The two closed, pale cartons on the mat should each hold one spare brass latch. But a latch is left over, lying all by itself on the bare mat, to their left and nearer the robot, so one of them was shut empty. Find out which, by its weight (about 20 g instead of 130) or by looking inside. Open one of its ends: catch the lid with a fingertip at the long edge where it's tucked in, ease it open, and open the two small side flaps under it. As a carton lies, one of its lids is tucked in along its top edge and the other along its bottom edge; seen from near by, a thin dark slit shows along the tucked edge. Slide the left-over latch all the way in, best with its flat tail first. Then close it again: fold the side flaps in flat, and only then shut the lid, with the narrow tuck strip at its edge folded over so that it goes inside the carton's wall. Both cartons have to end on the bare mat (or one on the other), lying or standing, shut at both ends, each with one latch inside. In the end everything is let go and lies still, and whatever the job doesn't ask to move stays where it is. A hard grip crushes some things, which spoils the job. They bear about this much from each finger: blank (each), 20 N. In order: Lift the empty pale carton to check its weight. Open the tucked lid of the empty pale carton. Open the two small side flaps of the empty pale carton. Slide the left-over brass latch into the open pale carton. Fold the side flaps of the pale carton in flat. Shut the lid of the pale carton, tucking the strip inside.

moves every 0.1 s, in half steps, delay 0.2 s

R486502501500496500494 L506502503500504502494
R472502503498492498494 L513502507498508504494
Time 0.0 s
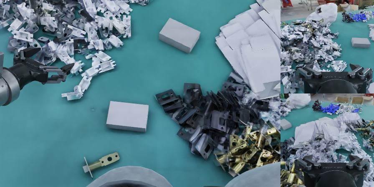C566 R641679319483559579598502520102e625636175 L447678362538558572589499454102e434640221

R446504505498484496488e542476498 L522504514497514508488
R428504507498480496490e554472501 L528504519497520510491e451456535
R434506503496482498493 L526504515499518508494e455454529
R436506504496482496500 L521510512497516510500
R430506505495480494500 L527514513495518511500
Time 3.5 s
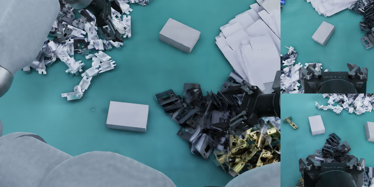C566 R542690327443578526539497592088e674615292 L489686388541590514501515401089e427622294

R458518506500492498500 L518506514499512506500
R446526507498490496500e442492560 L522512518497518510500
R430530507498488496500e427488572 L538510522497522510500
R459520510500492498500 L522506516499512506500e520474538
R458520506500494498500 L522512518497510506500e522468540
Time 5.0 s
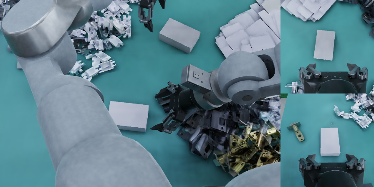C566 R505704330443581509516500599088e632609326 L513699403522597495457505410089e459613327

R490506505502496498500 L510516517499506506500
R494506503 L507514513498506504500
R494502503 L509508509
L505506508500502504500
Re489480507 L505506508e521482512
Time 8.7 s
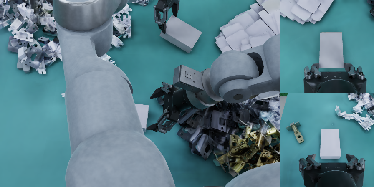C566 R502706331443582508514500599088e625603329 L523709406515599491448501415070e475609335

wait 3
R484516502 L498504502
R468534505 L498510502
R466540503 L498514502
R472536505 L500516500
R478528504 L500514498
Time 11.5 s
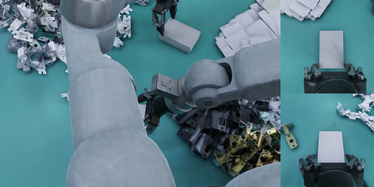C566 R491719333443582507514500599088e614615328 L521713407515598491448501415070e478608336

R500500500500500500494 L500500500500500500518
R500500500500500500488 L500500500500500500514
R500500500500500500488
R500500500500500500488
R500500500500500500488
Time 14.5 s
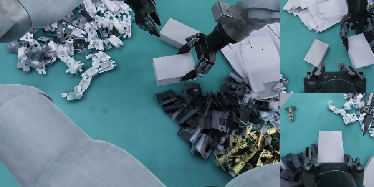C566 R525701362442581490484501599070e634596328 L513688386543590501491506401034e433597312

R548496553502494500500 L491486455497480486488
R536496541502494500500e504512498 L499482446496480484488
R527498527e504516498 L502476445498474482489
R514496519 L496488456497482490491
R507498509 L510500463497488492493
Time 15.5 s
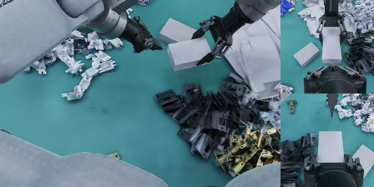C566 R535699372442580485476501597070e635598327 L514683368559580515523501403000e417597289

Re504514498 L508518497
L506514497
L504514498
L504514500
L504514500
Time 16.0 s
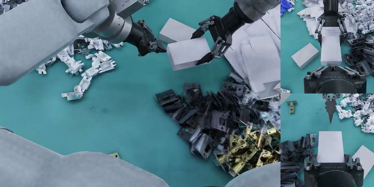C566 R535699372441580485476500597070e636599327 L517686368559579515524501403000e418599290

L504512500
L502508498
L500504498
L498504498
L498504498
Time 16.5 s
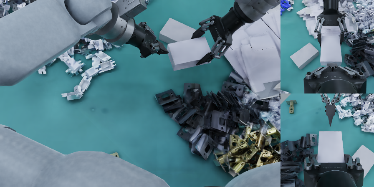C566 R535699372441580485476500597070e636599327 L518688368559579515524501403000e419600292

L498504498
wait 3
L511500505
L523502508498500504500
L527504507
L521502508
L507506507
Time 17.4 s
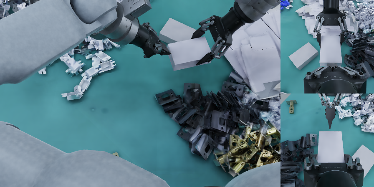C566 R535699372441580485476500597070e636599327 L521690368558580514524500403000e420600293

L504506504
L500506500
L498506498
L496504498
L496504500
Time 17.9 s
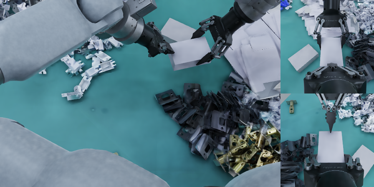C566 R535699372441580485476500597070e636599327 L522691369558580515524500403000e421601296

L494504501e498486500
L492504499e498486500
L490504499
L490506499
L488506499
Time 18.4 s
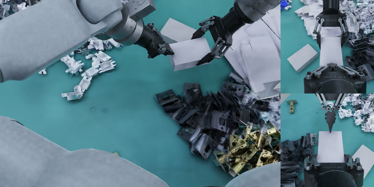C566 R535699372442580485476500597070e636599327 L522691369558580515524500403000e421600296

L486508499
L484508498
L481510496
L479508496502498496500
L475510494503498490500
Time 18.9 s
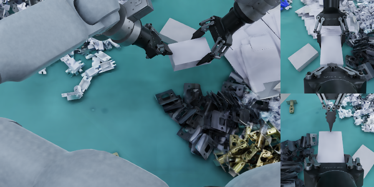C566 R535699372442580485476500597070e636599327 L521691369559580515524501403000e420600295

L471514493
L475514494
L481514494
L483516494
L487514493
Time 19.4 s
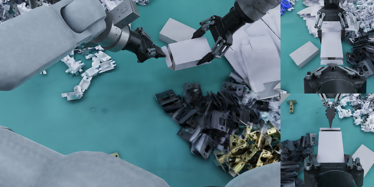C566 R535699373442580486477500597070e636599327 L516693368563576517524501403000e418599291

L487506495
L487498495
L485494495
L490494497
L496496500
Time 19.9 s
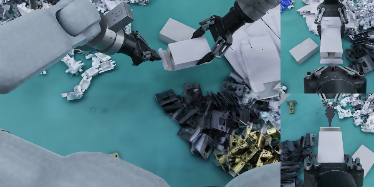C566 R535699373441580485476500597070e636599327 L513695367562577516525501403000e418599289

hold
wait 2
L508484503499500508500
L519470506497500514500
L541470508497504510500
L545484507499502508500
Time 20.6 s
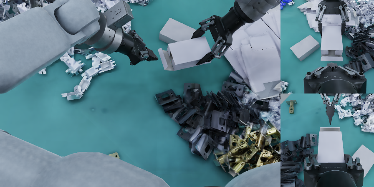C566 R535699373441580485476500597070e636599327 L512693367559580516526500403000e418599290

L529506507499500508500
L519518504
L504524504
L496524498
L490520497
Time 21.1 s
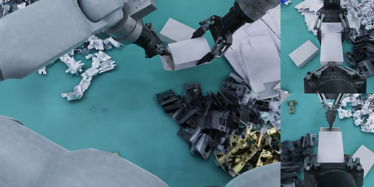C566 R535699373441580485476500597070e636599327 L519693369554583514524501403000e421599296

L487518495500500498500
L485524495501500494500
L484530498501500492500
L488532497501498492500
L492528499501498492500
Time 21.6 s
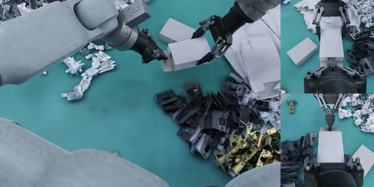C566 R535699372442580485476500597070e636599327 L518697368557581515524501403000e421601295

L498512500504500483500
L502498502506500475500
L500490504507498471500
L504484504507498467500
L502486502507498465500
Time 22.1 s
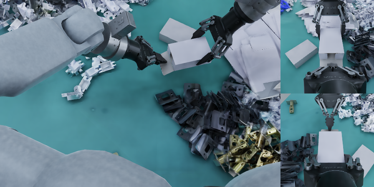C566 R535699372442580485476500597070e636599327 L518700368569570517523501403000e419603292

L500490504508498465500
L494498505504498481500
L494506503
hold
hold
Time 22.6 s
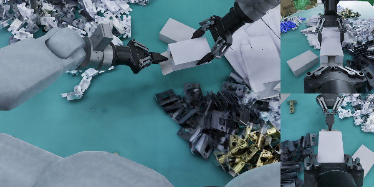C566 R535699372442580485476500597070e636599327 L519697369584550522525501403000e419606289

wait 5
L510500501
L518498502502500498500
L521498504
L514500503
L506502501500500500520
L500500500500500500520
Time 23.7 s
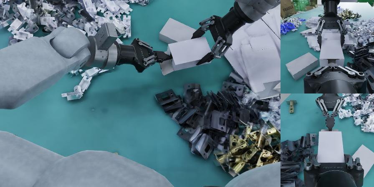C566 R535699372442580485476500597070e636599327 L522697369584549522524501403000e419607290

L500500500500500500516
L500500500500500500506
L500500500500500500506
L500500500500500500506
L494500499500500500506
L490500497500500500506
L483500496500500500511
L481500496500498500511
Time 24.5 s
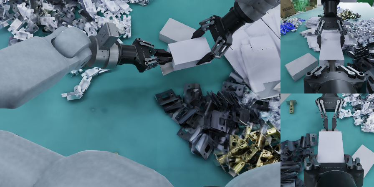C566 R535699373441580486476500597070e636599327 L522696369585549522524501403014e419607290

L483500496500498500520
L489498495500500500515
L492498497500502498525
L494498497500502498518
L496498498500500500526
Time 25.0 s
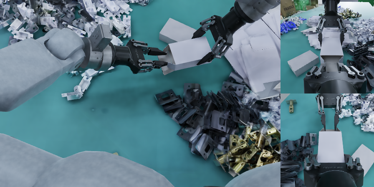C566 R536699373442580486476500597070e636599327 L518697369584549522525501403035e418606288

L498498496500500500517
L498498496500500500511
hold
L492496497499500506500
L487494495497500512500
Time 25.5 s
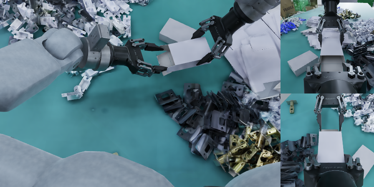C566 R535699372442580485476500597070e636599327 L518696368585549522524501403063e418605288

L488490497497500512500
L490488497497500510500
L488490497497500512500
L490490497499500510500
L498492498
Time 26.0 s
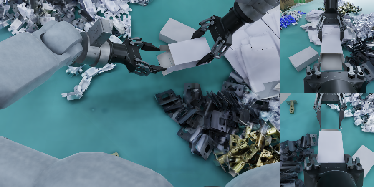C566 R535699372442580485476500597070e636599327 L514695368579558520525500403064e417603286

L498496498
hold
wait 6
L488492497
L477484494
L460480478
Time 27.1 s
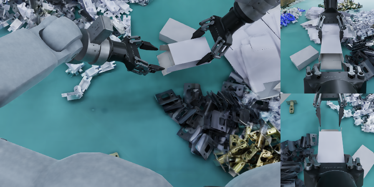C566 R535699372441580485476500597070e636599327 L513694367577560520525501403064e416601285

L452478465500500502500
L463486472
L472494463498498502495
L466502447498498502495
L456508438498496502490
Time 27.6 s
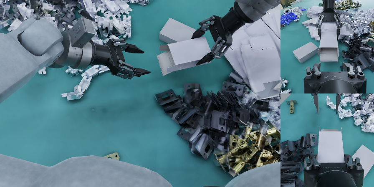C566 R535699372441580485476500597070e636599327 L503690362576561521526501403063e412596276

Re502512498 L461510436498496502490
Re502514498 L463512435496496502490
L463514435496498502490
L477510456498498502492
L475510456498498502495
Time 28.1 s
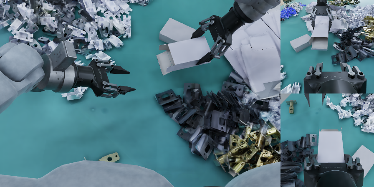C566 R535699373441580486476500597070e636600326 L492691347574564523529501404049e409589263

L470510445498498500500
L457516434496496502500
L473512454
L477510456498496502500
L468510447
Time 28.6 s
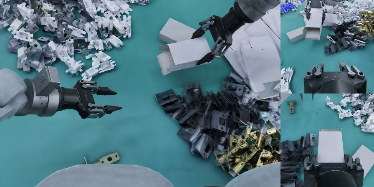C566 R535699372441580485476500597070e637601326 L484694335572566524532500405043e409582254

Re502512498 L459516434498496502500e506456475
Re502514498 L473510456e505466491
L475510456496498502500
L469512451498496502500
L459518436498496504500
